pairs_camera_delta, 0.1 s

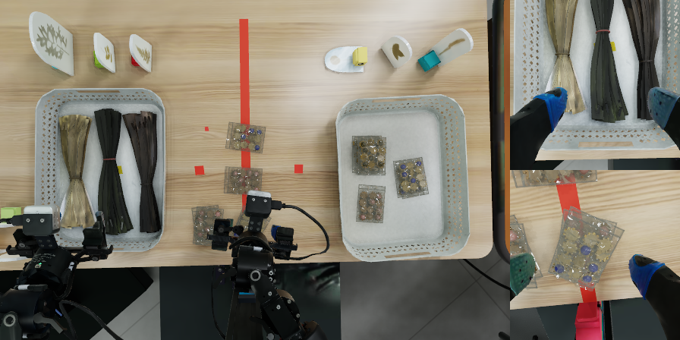R -5 116 800, -2 -20 98, 99 13 4, 79. L -316 83 697, -1 -58 82, 100 0 1, 70. Camera 855, 1 0 -100

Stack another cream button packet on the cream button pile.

R: position x=+1 y=+1 z=+2 rotation rx=-0.2 ry=+0.0 rz=+0.2 grip=+1 | L: position x=+0 y=+0 z=+0 rotation rx=-0.1 ry=+0.0 rz=+0.0 grip=+1
